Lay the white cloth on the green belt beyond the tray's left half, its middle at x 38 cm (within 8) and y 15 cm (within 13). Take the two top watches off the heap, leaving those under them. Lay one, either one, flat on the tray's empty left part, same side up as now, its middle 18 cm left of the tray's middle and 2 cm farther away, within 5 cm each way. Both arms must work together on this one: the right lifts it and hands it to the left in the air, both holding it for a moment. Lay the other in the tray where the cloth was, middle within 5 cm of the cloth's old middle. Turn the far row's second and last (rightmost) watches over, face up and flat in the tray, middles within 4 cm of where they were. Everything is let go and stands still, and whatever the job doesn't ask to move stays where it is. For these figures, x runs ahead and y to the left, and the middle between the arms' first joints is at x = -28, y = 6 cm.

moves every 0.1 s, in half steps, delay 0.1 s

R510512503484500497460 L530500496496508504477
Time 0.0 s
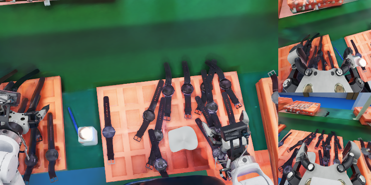C575 R562769304475524594596498527120e604747171 L414768314511558581599501485120e429761194

R518526507470502494460 L561500491491516510477
R514508509484502495460 L546498495494512508484
R510502509488500495460 L546498495494512508500
R512512507482500495460 L559498491491514510500
R515510511480502495468 L577496492491518512500
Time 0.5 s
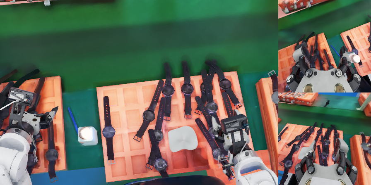C575 R565775305477544587597499526048e606749175 L427769312516565574596506474098e428760195

R510504509488502497484 L552496497494514508500e470490504
R510504509488500497494 L552496495494514508500e462486508
R512514505480500495500 L561498491491516512500
R516514509480502495500 L579496490489520511500
R510506509488502497500 L552494495494514508500e467486520
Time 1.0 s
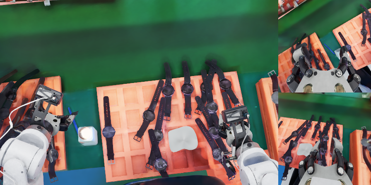C575 R568779306480558579597500525032e609752183 L442769310520572566591511460098e423758198

R512508509486502497500 L550494497496514508500e457480522
R512514507480500495500 L559500491491516512500
R513514511480500495500 L577498490489520511500
R510506509488500497500 L554496495494514508500e468480538
R510508509486502495500 L554498495494514506500e462474540
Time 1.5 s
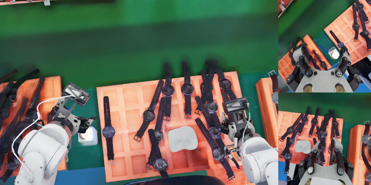C575 R571782307482570569597501524032e611755193 L457769308523578558584514448098e418756207

R512516507480502495500 L559504491491516512500
R513514511480500495500 L575506490489520511500
R510508509488500497500 L552502495494514508500e483480547
R510508509486502497500 L550506493494514508500e469466552
R512516505480502495500e531484552 L557512491491516512500
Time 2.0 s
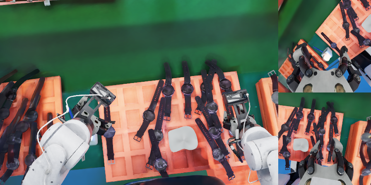C575 R574786308486581557597501523032e614756203 L471770305523584549576516437098e413750219

R516516509480500495500e541476560 L569516488489520513500
R514510507486500495500 L544510492493514510500e481456561
R512510507486502495500 L542514494493514510500e491460558
R512514507480500495500e529474554 L553520491491516512500
R514516509478500495500e535464562 L567524488489518513500
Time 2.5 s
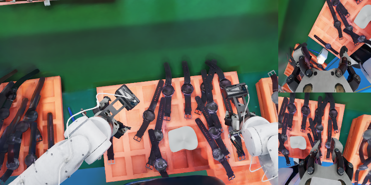C575 R576790308489590543598502522032e619752214 L485774302522590538564516425098e411741234

R516508509486500493500 L549514491494512508500e511464555
R512510507486502495500 L542516492493514510500
R512516505480502497500e517474547 L551526489491516512500
R514516509478502497500e523462557 L567532484489520511500
R517508511486500493500 L545522490494512508500
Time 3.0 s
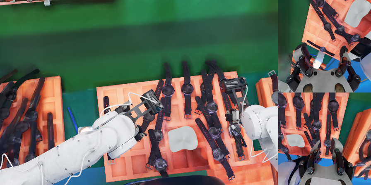C575 R579794309493596527598502521032e624746226 L499780298519594528552514416098e418736247

R514510509486500495500 L542520492494512508500
R512516505480502495500e519454551 L553528487489516509500e543472548
R520516507478502493500e521444559 L565532484489520511500e557470553
R517506511488500493500 L540520496495512510500
R515508511486502495500 L542520492493512510500
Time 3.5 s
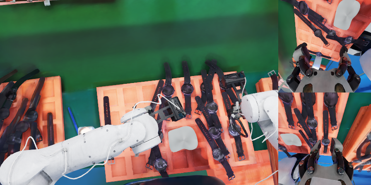C575 R582798310497599513598500520032e627737238 L511787295514597519540512409098e430731257

R514514505480502495500 L553528487491516510500e560476535
R520514509478502493500 L567532482489518511500e574470538
R516508509486502495500 L538520496495512510500
R512500509 L542520492494512508500
L549526489491514510500e565476520
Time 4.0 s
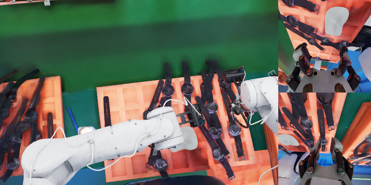C575 R585801311500600500598500519032e627730246 L523793292509599510528507404098e444727263

Re510474509 L553526485491514510500e571468522
Re511468511 L538520498495512510500
R506498502 L522514501498506506500
L520510497498506504500
L518510497496506504500e531468512
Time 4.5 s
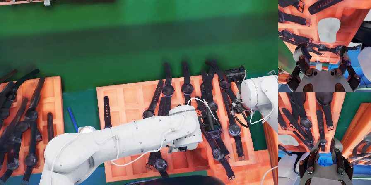C575 R585800312500600500598500519032e628726248 L532798290503600504518503402098e456723266

Re510472509 L520510493496506504500e533460514
Re509468511 L512506507502504506500
R506498502 L512506503
L512506499498504502500
L512506497e524474505
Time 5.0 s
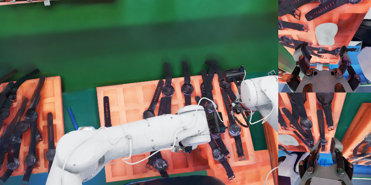C575 R585800312500600500598500519032e629723249 L537799289501600501514501401098e463718267

Re506476506 L512506497498502502500e526470505
Re508472508 L506502506
R506498502 L502502504
hold
hold
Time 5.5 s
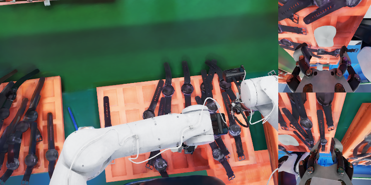C575 R585801312500600500598500519032e630721250 L538800288500600500513500401098e466716267

hold
hold
hold
hold
hold
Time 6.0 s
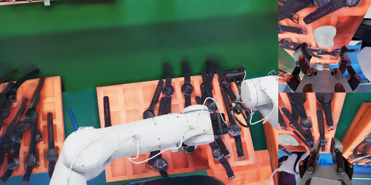C575 R585801311500600500598500519032e630720250 L538801288500600500513500401098e466716267

hold
L502524500
L504550500
L502560496
L500554494
